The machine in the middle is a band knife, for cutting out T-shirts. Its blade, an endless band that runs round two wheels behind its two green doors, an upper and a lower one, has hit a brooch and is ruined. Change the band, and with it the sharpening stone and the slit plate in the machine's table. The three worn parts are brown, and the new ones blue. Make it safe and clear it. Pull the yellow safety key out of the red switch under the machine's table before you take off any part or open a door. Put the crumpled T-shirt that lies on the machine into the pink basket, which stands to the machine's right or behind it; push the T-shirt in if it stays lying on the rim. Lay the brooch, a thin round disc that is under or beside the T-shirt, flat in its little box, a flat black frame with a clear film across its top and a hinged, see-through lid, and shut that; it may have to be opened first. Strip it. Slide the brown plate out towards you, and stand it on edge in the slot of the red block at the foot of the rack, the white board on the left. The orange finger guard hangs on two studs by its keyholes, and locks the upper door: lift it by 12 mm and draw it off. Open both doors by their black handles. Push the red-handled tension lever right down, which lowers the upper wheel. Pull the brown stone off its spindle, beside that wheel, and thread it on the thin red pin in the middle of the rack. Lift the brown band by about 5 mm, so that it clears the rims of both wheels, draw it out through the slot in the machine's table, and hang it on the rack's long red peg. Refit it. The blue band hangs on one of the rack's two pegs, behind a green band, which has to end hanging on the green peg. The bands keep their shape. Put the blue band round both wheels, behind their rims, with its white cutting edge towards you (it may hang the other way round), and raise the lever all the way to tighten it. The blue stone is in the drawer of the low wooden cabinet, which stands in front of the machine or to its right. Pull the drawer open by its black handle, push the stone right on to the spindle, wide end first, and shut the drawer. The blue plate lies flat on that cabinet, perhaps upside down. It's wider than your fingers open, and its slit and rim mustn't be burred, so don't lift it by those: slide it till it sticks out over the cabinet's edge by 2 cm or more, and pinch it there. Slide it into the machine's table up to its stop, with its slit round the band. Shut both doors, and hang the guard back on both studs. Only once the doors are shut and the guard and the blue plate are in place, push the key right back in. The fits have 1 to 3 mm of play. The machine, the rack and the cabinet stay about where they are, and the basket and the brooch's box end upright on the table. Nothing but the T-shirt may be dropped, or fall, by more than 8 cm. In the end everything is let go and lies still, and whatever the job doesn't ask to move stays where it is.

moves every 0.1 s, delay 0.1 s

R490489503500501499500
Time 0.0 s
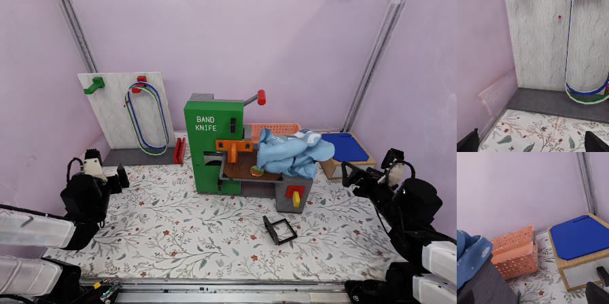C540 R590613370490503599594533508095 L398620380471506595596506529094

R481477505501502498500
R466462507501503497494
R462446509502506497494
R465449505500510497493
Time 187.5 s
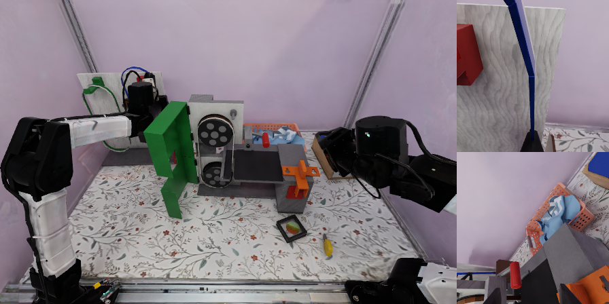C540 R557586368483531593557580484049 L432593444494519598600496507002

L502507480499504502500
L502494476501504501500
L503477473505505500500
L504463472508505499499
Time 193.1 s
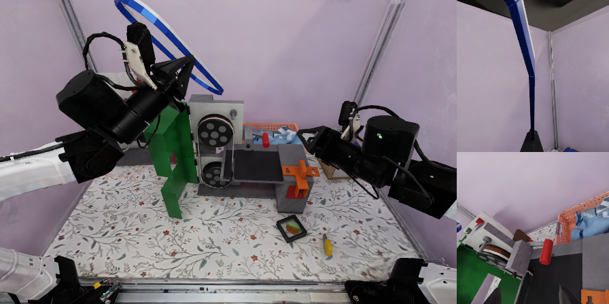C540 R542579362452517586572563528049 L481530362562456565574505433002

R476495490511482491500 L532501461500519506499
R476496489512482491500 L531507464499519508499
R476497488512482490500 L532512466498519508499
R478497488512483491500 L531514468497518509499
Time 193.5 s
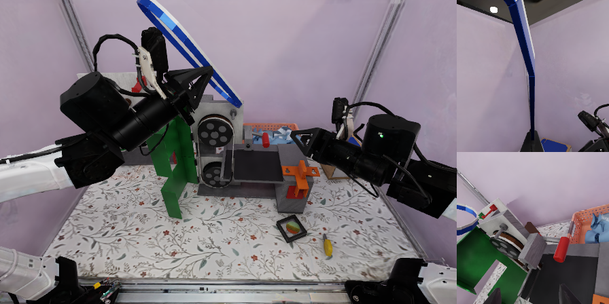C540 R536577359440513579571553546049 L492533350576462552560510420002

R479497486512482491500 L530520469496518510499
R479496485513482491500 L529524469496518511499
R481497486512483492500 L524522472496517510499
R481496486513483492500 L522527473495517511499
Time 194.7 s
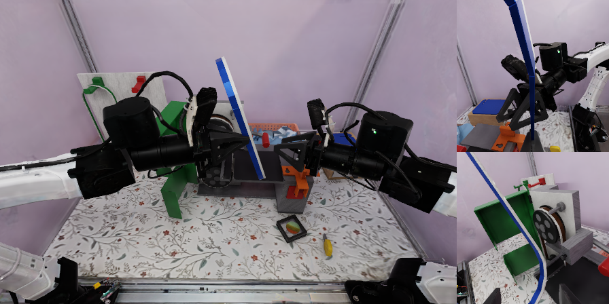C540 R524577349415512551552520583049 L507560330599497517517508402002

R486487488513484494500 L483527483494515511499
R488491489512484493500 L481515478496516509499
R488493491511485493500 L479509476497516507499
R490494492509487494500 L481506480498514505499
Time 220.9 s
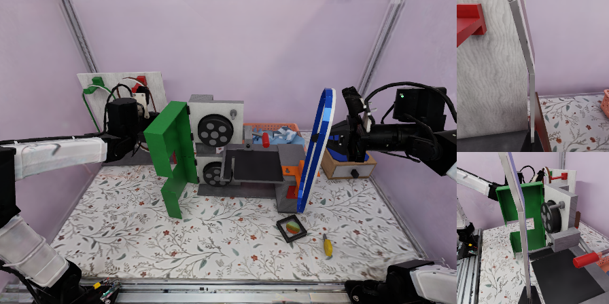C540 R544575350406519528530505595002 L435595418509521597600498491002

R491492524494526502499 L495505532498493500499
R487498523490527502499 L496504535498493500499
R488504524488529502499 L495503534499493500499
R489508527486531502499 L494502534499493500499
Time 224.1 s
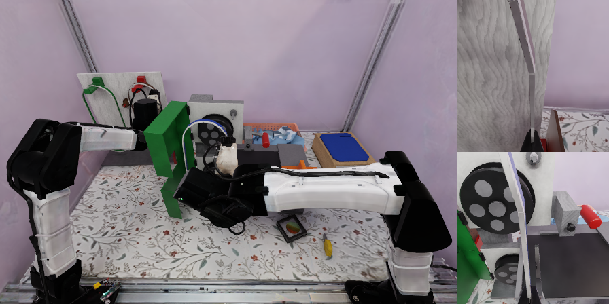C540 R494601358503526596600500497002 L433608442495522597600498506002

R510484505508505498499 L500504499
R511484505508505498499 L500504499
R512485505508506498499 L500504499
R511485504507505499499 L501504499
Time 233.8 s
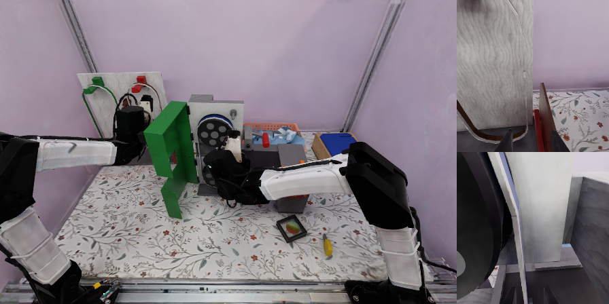C540 R499614389508517598600499492023 L434604421505524597600499495036

R498500499
R498501498
R497499489
R495498481
R496496473
R496494467
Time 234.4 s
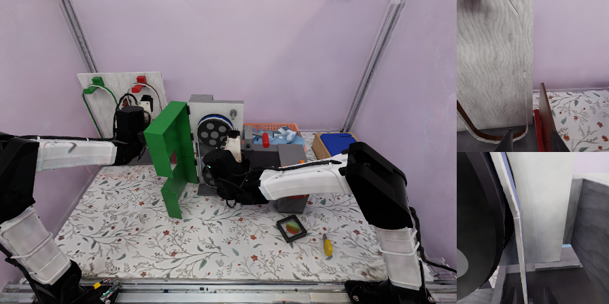C540 R498614388509517598600498491023 L434604421505524597600499495036

R499491457499499502500
R502490450498499503500
R506489453498499504500
R519490460497501512500
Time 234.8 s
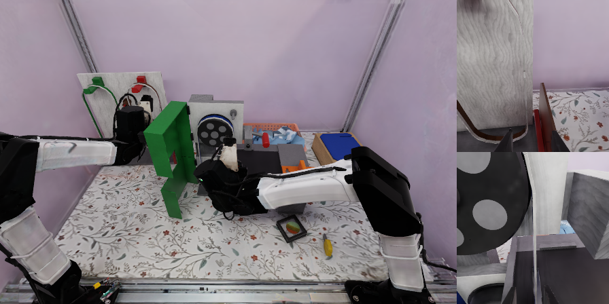C540 R495614378507517598600499493023 L434604421505524597600499495036

R533493469496503518500
R545495480494505524507
R548495488493505527507
R546495495491505529507
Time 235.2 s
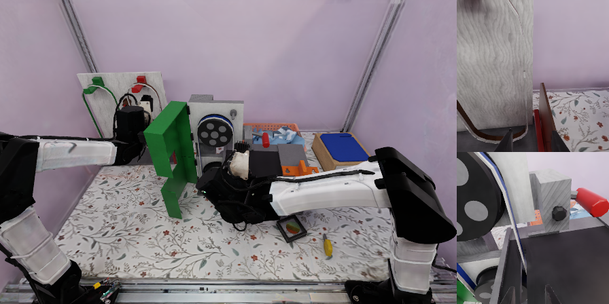C540 R500612370506521598599510492025 L434604421505524597600499495036

R544499499490504530500
R542502502489504530505
R539505501488503529500
R536504501489502529505
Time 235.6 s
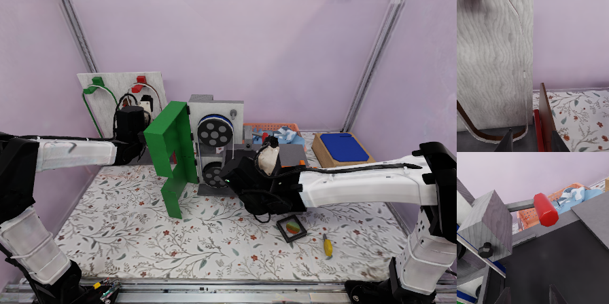C540 R512608370505527596592536485033 L434604421505524597600499495036

R534503501489502530500
R532502501490503530506
R528500502491503530500
R524499503492504530508
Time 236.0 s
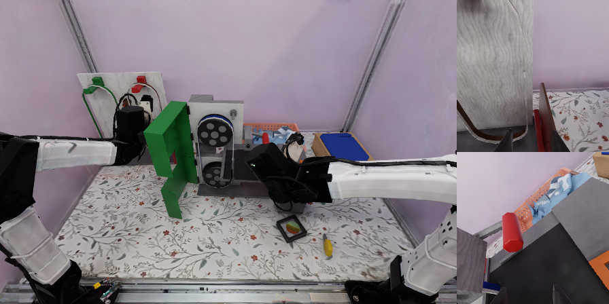C540 R524605373501536593576560476040 L434604421505524597600499495036

R521499503493504529506
R508495505496506529513
R496491506498508528509
R488494504499506525506
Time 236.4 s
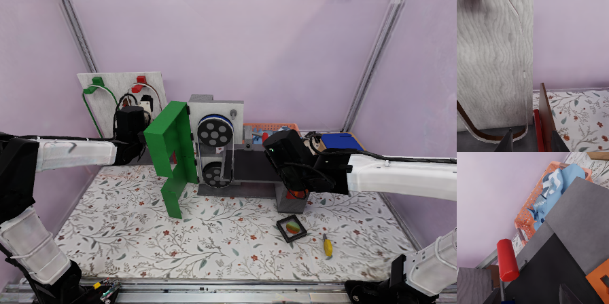C540 R530601376498539592556577469052 L434604421505524597600499495036

R484495503500504522500
R486500501499502518500
R486502500499501517500
R486501501499500516500
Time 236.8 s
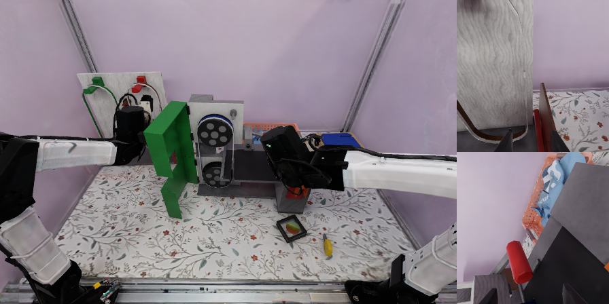C540 R529599378497538593541585467055 L434604421505524597600499495036

R489499502501500518500
R492498503503501521500
R494499502503501517500
R495503499501500512500
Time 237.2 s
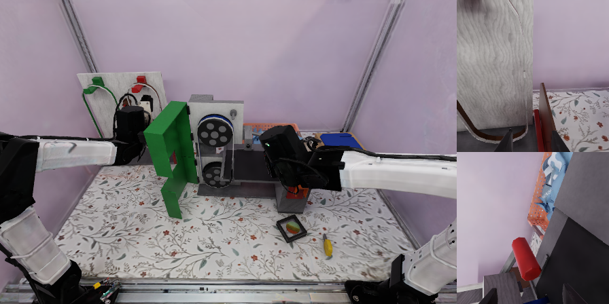C540 R526598379494536593529590467055 L434604421505524597600499495036

R498506497500499507500
R499507497499499505500
R499508497498498503500
R500508496498498502500
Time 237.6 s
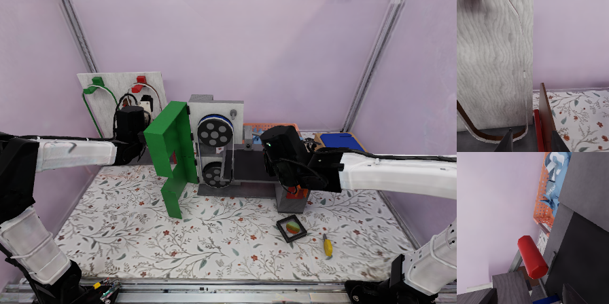C540 R526597380493533594521593469055 L434604421505524597600499495036

R500507496498498502500
R500504497
R500498498
R500495499
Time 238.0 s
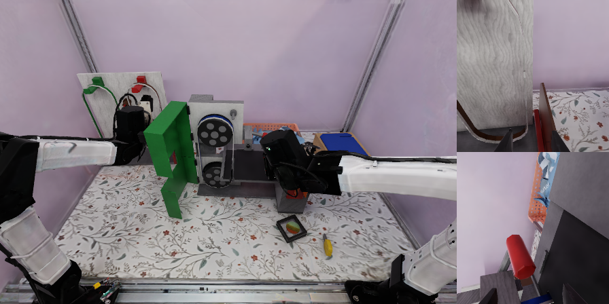C540 R526600379492535593521592468055 L434604421505524597600499495036

R501494499
R501496500
R501498500
hold
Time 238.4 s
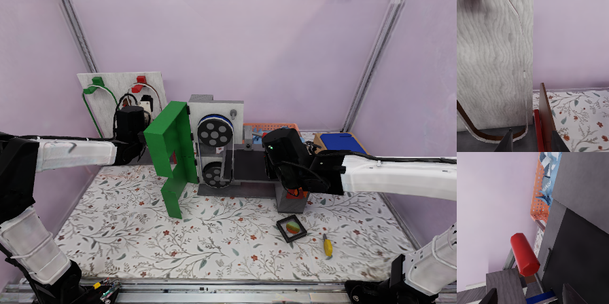C540 R526598379490534593519593468055 L434604421505524597600499495036

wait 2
R499502508500501498500
R498504516501501497500
R497507524
R494510530
R493505530501499496493
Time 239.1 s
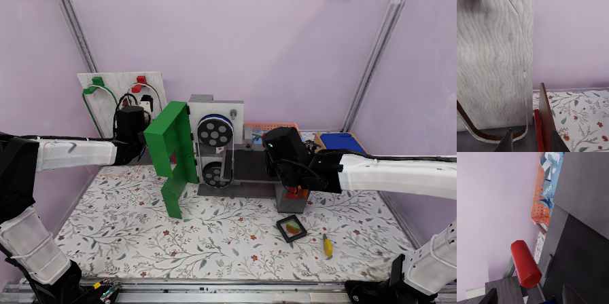C540 R527600382492534594519593468055 L434604421505524597600499495036

R492495528502498496493
R493475520505497493490
R494461512506496489495
R494453506507496486500
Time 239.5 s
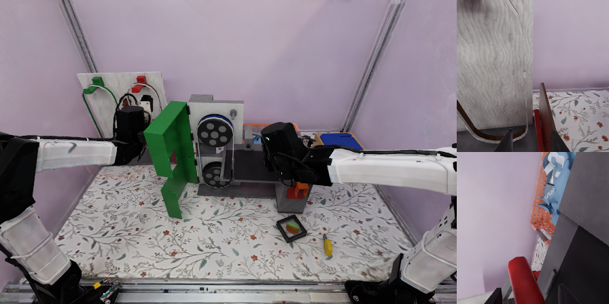C540 R527600389494533594523592469046 L434604421505524597600499495036

R494449503507496484500
R492438503509497485500
R490429504511498487500
R487423505513499488500
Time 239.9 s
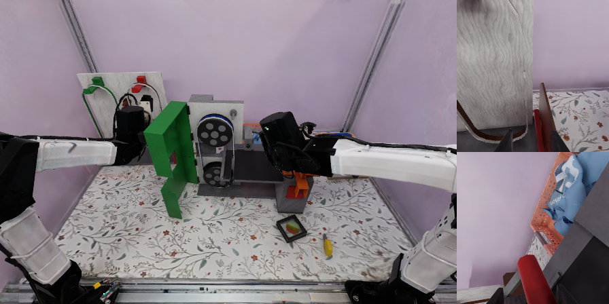C540 R526596389495536593540586469045 L434604421505524597600499495036

R482420505515500490500
R475422506515500492500
R469425507515499493500
R466435508514497497500
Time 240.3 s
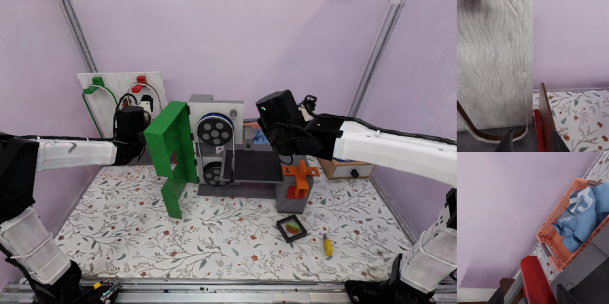C540 R526582389502532595557577473045 L434604421505524597600499495036

R465446508512496499500
R466460508509495500500
R467470508507496499500
R471481507505495501500
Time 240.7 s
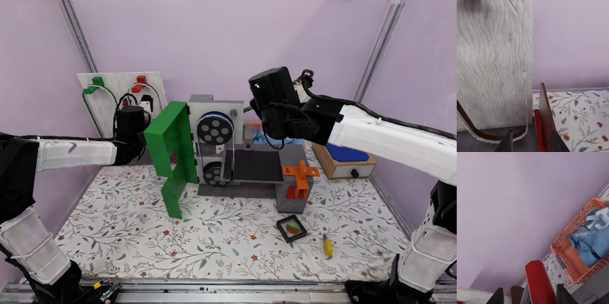C540 R521565389506522597564574480045 L434604421505524597600499495036

R475490507504495502500
R478497506503495504500
R478497506502495504500
R478497506502495505500
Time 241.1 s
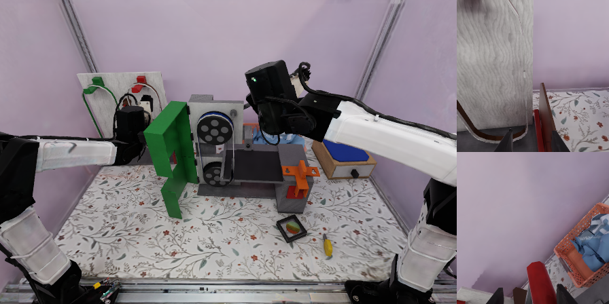C540 R520563389506520598566572481045 L434604421505524597600499495036

R478497506502495505500
R479498506502495505500
R478498506502495505500
R478498506502495505500
R479498506502495505500
R479498506502495505500
R480500506502495505500
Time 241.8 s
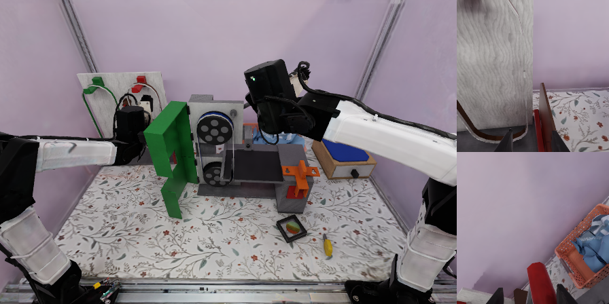C540 R520562389507519598566572481045 L434604421505524597600499495036

R480500506502495505500
R480500506502495505500
R480500506502495505500
R480500506502495505500
R480500506502495505500
R480500506502495505500
R480500506502495506500
R480500506502495506500
R500500500500500500500
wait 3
R500505502500498505500
R501509504499496509500
R500512504499495511500
R497516503499494512500
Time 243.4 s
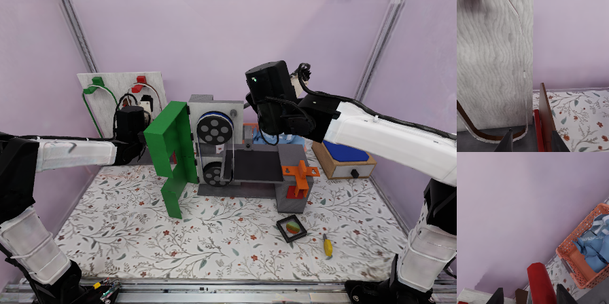C540 R520562389506519598564574482045 L434604421505524597600499495036

R491516502499495509500
R487514500499497505500
R493504498500499504500
R497503499
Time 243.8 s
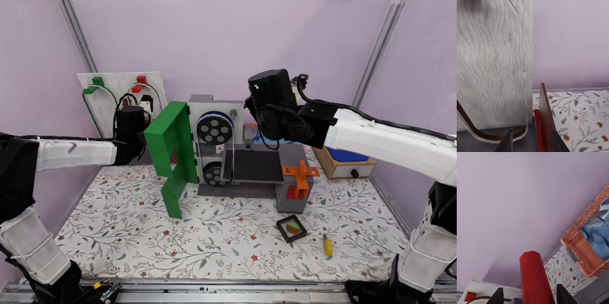C540 R517566390498520598559579485045 L434604421505524597600499495036

R497502500499501499500
R496500499500501496500
R494498499500501495500
R493495499500502494500
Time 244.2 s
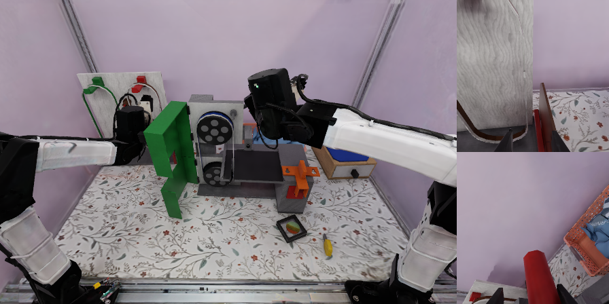C540 R516566390498519598557581485045 L434604421505524597600499495036

R493491498501502493500
R492488498501501493500
R491485497502500495500
R489483497503499496500
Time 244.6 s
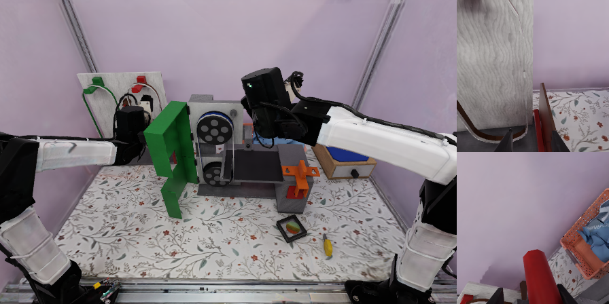C540 R515566391501521598562577483045 L434604421505524597600499495036

R490484497503499497500
R492487497503499499500
R493488497
R493488496502498501500
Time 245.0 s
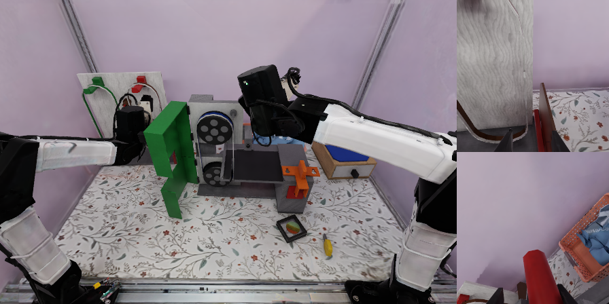C540 R514565391502520598565574483045 L434604421505524597600499495036

R493488496502498501500
R493488496502498501500
R493488497503498502500
R493488497503498503500
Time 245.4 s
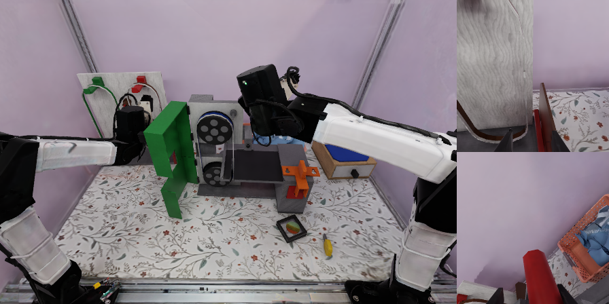C540 R514565391503521598566573482045 L434604421505524597600499495036

R494487497503498504500
R494487497503499504500
R494487497503498505500
R494488497503498505500
